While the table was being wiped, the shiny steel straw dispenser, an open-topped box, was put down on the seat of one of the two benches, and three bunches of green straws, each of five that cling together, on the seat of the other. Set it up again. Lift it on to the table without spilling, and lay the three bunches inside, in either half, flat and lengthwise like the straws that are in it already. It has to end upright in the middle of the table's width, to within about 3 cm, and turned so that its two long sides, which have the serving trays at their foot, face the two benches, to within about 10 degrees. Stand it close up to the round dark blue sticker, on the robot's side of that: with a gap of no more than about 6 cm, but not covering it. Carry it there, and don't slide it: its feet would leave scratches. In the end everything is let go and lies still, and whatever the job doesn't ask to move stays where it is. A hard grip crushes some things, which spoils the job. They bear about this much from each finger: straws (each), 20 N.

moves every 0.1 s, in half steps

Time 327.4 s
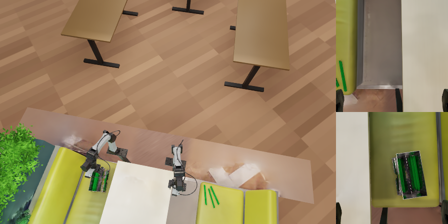C566 R342962315489589455402498520098 L518961282491588454402501520098

R487518504496498501495
R476536510492498500495
R455568516485494500487
R442578516476490503489
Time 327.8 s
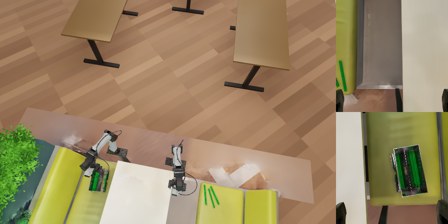C566 R337972320490589456403500523087 L518961282491588454402501520098

R434594510469484508484
R431602500463478509489
R431608494462476512486
R429606488460474514491
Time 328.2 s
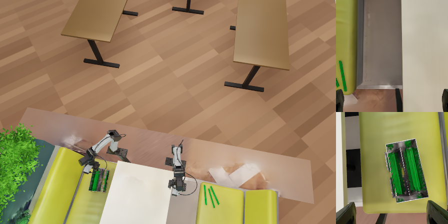C566 R327995327492586449403505523068 L518961282491588454402501520098

R433606487462474518489
R433610487464474518493
R438618488468474518491
R438620490470476518494
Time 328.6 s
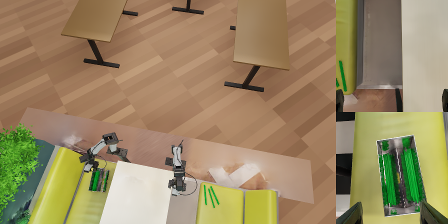C566 R319999330496581441402508517055 L518961282491588454402501520098

R444606488472478519494
R448594487475480520500
R457564484477484522500
R466542485479486519500
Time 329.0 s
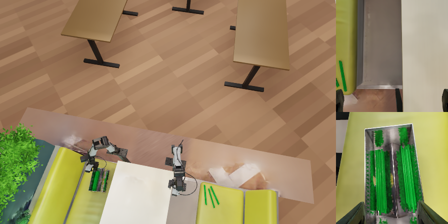C566 R313999331497577436401506511051 L518961282491588454402501520098

R476512484482488516500
R483498486485490513500
R496492489490492507500
R501494491490494503500
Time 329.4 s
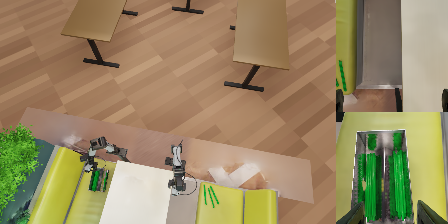C566 R310999330494574433400499509051 L518961282491588454402501520098

R506496494493496498500
R509498495493496498500
R510500497494496495500
R508502500
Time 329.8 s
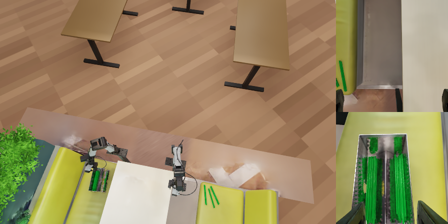C566 R310999329495572431400500507051 L518961282491588454402501520098

R504502499
R504500499
hold
hold
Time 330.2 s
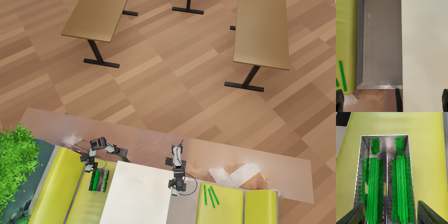C566 R311999329496571430400501506051 L518961282491588454402501520098

hold
R491516490
R478534477
R458560459498502501500
R436572442494502506500
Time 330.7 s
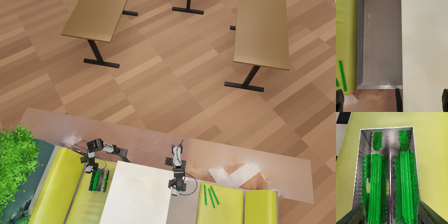C566 R310999327500573431400506506051 L518961282491588454402501520098

R422574432491504511500
R416572432490504516500
R430560442490504516500
R444552454492504515500
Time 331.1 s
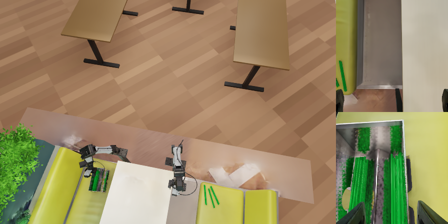C566 R303999319500571429400506506051 L518961282491588454402501520098

R463544468493504513500
R471542473495504512500
R476540476497504511500
R476538478499504509500
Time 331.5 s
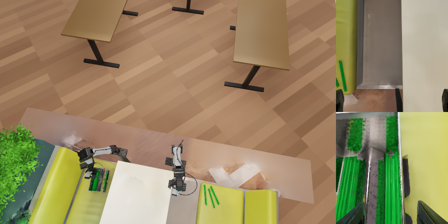C566 R301999316499570428400505506051 L518961282491588454402501520098

R478526482499504509491
R477516488499504509491
R481508491500504508484
R483506493500504508488
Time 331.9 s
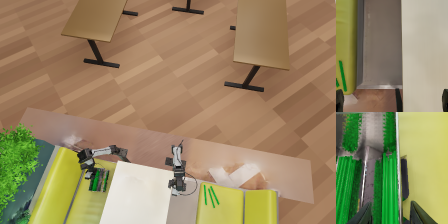C566 R300999315498569427400503506035 L518961282491588454402501520098

R485506492502504506483
R486508494502504506488
R488508495503504503484
R487506493504502505489
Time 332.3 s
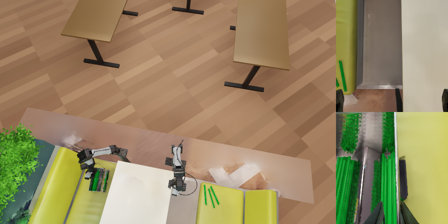C566 R300999315497568427400502506013 L518961282491588454402501520098

R488506495504502505494
R492506496
R495506497
R495504497
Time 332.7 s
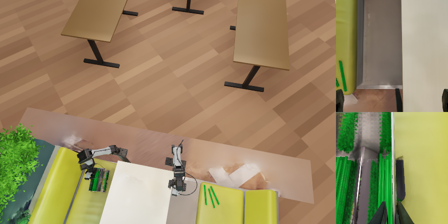C566 R299999315496569428400501507010 L518961282491588454402501520098

R496502499501502502490
R496502499500502500490
hold
R504502501
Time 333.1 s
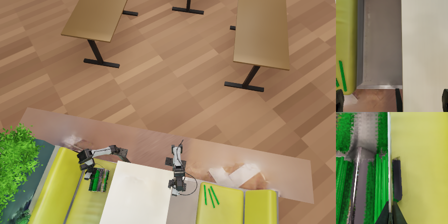C566 R298999314494569428400499507002 L518961282491588454402501520098

R504502501
R504502501
R504502501
R504502501
R504502501
R504502501
R504502501
R504502501
R504502501
R505494494494500495499
R505484488490498495499
R499470482487496498499
R492454475483496499499
R495426476483496499499
R495398478483496499499
R497364478484496496499
R499336475480494498499
R496314468477494499499
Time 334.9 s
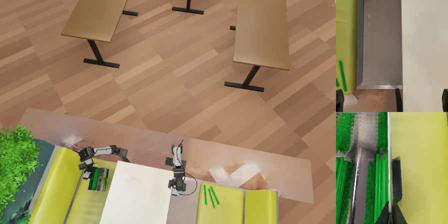C566 R298999316494572431400500509002 L518961282491588454402501520098

R500308465475494499499
R506304465478494496499
R510304464481496493499
R508298460483498493499
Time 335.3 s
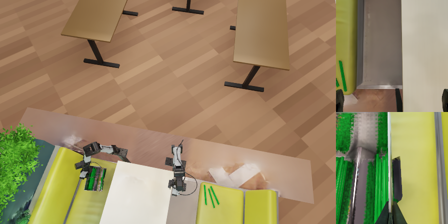C566 R297999314494573432400499508002 L518961282491588454402501520098

R501288456482500495499
R497278455480500498499
R495274458479502498499
R500272460480502498499
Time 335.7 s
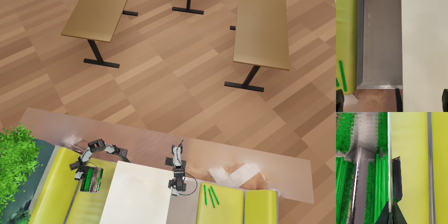C566 R295999310493574433400499509002 L518961282491588454402501520098

R508272464480502498499
R524272461480502498499
R537272457479502498499
R568282448479502498499
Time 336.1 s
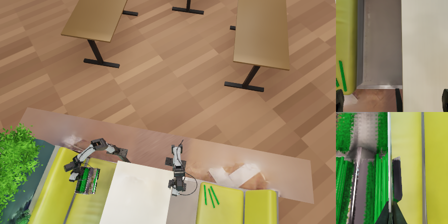C566 R294999305492576436401499511002 L518961282491588454402501520098

R592290438477504499499
R620316429475504501499
R634338427475506499499
R637364428473508500499
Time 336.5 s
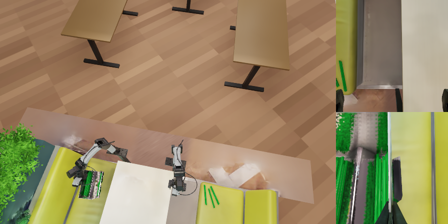C566 R312986294495579439400500509002 L518961282491588454402501520098

R631380428470510503499
R621386425466514506499
R617390424463516507499
R613392419459516504499
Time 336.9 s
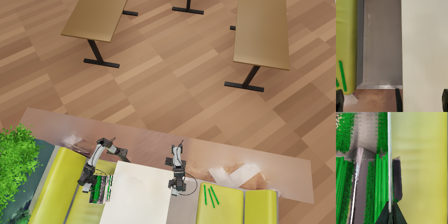C566 R336986284494583445400499508002 L518961282491588454402501520098

R609390414455518503499
R605388407453518502499
R605388399451518503499
R601388387449518499499
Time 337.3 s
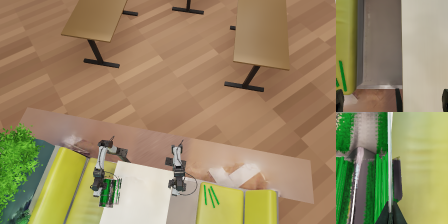C566 R357988277491585447401494509002 L518961282491588454402501520098

R601380379447518498499
R596372376444520494499
R594368377443520492499
R591372382445518490499
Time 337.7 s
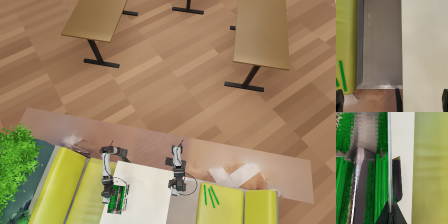C566 R375991264487583447401491510002 L518961282491588454402501520098

R589378387446516489499
R582386393450516488499
R577388397452514488499
R571388397452514486499
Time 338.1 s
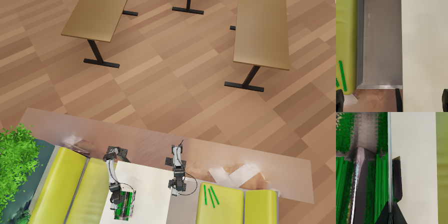C566 R390994252485583446401489511002 L518961282491588454402501520098

R569384397452514486499
R564380401452514486499
R563384407454512487499
R550386424456512486499
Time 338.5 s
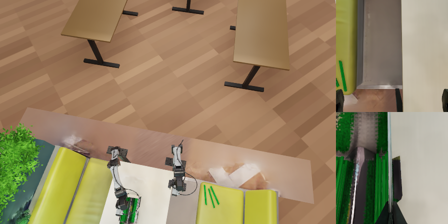C566 R402996240484580443401490513002 L518961282491588454402501520098

R535386439459510488499
R515384460462510487499
R499382471463510488499
R492380475463510488499
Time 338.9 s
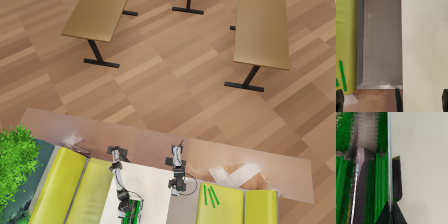C566 R406997237485580442401491514002 L518961282491588454402501520098

R492380475463508488499
R492380475464508490499
R492380475464508490499
R494382475463508488499
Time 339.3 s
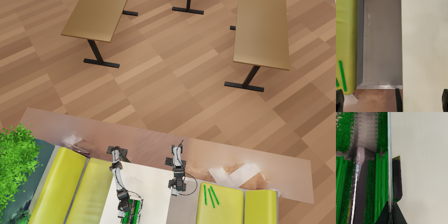C566 R405995237483579441402490515002 L518961282491588454402501520098

R497392471463506488499
R502408474467504487499
R506414479471502488499
R507422483474502489499
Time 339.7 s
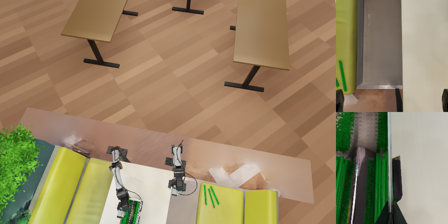C566 R405990236484576437402493517002 L518961282491588454402501520098

R506436486478502490499
R506458486483502493499
R504482486490500495499
R505504490
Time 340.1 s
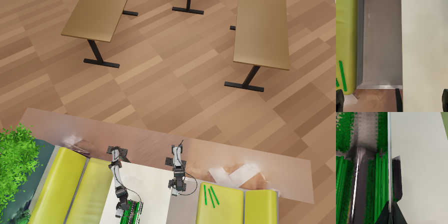C566 R405981234486570430402498518002 L518961282491588454402501520098

R503516495
R503520497
R502520499
R504520499
R501534489
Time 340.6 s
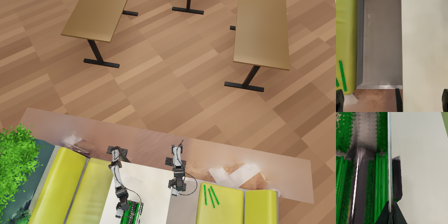C566 R406981233486569429402498518002 L518961282491588454402501520098

R498544480
R499558471
R496568461
R495582456
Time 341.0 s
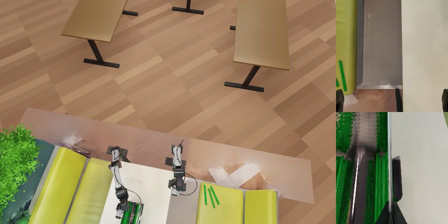C566 R405984231487568428402500518002 L518961282491588454402501520098

R493594452505498503499
R496606453508498504499
R498616461512498505499
R502612472512496505499
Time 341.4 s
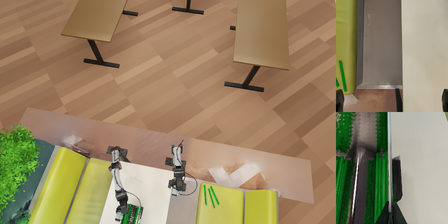C566 R404990226486567427402500519002 L518961282491588454402501520098

R503602482511496503499
R502590487509496503499
R503574489507496502499
R503560489507496502499
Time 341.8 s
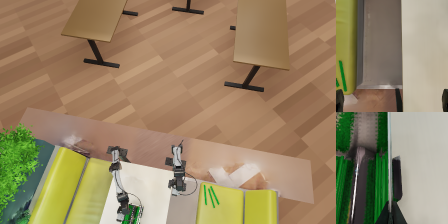C566 R404999226485570430402498519002 L518961282491588454402501520098

R501556491507496502499
R501558496509496503499
R499570498514496504499
R498568501514496506499
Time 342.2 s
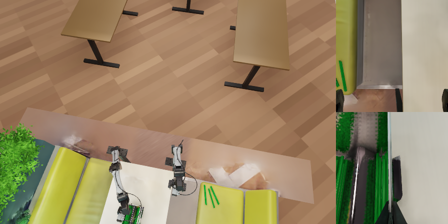C566 R404999225485570430402498519002 L518961282491588454402501520098

R498564501514496504499
R496566501514496504499
R498566501514496504499
R498564501514496504499
R498558501514496504499
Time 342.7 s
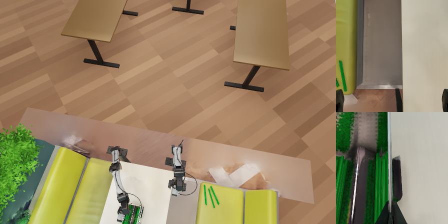C566 R404999225486570430402498518002 L518961282491588454402501520098

R498550501511498503529
R498536501509498503529
R498526507509498503528
R494550527522498510509
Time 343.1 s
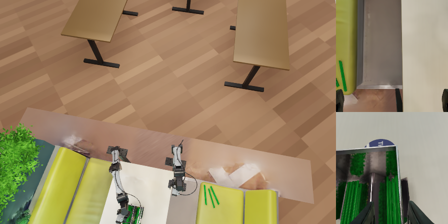C566 R406994218489559420402507519035 L518961282491588454402501520098

R490566541531498513506
R488560548533496513500
R486564550536496514500
R486570550536496516500
